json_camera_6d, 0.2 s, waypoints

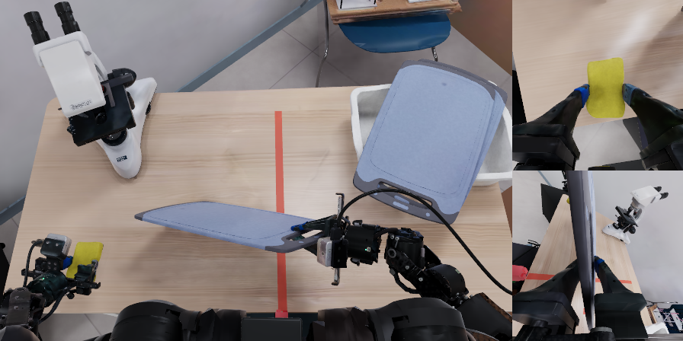R 72 117 788, -90 -8 43, 3 -99 -12, 7. L -383 203 926, 15 -21 97, 98 13 -12, 51. Camera 994, -6 -40 -91
{"right": {"position": [0.072, 0.117, 0.788], "rotation": [-0.438, 0.089, -0.895, 0.034, -0.993, -0.116], "gripper": 0.007}, "left": {"position": [-0.383, 0.203, 0.926], "rotation": [0.103, -0.969, -0.222, 0.984, 0.133, -0.120], "gripper": 0.051}}

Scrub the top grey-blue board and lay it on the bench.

{"right": {"position": [0.072, 0.115, 0.798], "rotation": [-0.421, 0.259, -0.869, -0.044, -0.963, -0.265], "gripper": 0.000}, "left": {"position": [-0.372, 0.190, 0.926], "rotation": [0.090, -0.974, -0.210, 0.982, 0.122, -0.145], "gripper": 0.010}}
